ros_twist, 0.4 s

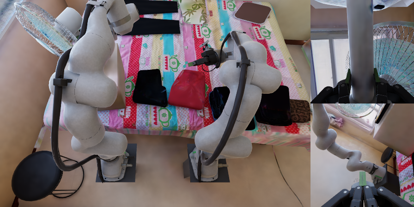R 471 -182 346, -38 92 9, 44 26 -86, 0. L 522 443 505, -18 94 -29, -98 -18 3, 43. Camera -195 35 1133, 45 -1 -89, 0 -100 1

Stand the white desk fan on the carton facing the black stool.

right_twist: {linear: {x: 0.000, y: 0.000, z: 0.000}, angular: {x: 0.00, y: 0.00, z: 0.00}}
right_gripper: {position: 0.000}
left_twist: {linear: {x: 0.002, y: -0.014, z: -0.010}, angular: {x: 0.06, y: 0.01, z: 0.00}}
left_gripper: {position: 0.003}
